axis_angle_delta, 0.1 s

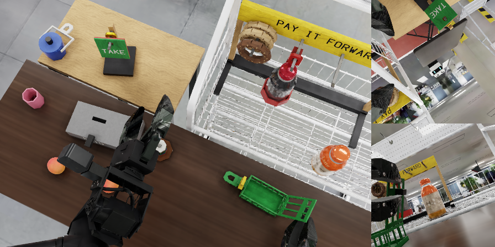R 339 -127 97, 100 4 7, 5 39 -92, 24. L 432 262 208, 96 16 -21, 26 -56 79, 85. Camera 190 89 985, 27 12 -96, 40 -92 0

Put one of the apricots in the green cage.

right position: -2.6 -0.2 0.0; rotation: 0.17 0.95 0.27 0.4; gripper: 2.6
left position: -5.6 0.6 -3.2; rotation: 0.62 0.77 -0.17 11.6; gripper: 8.0
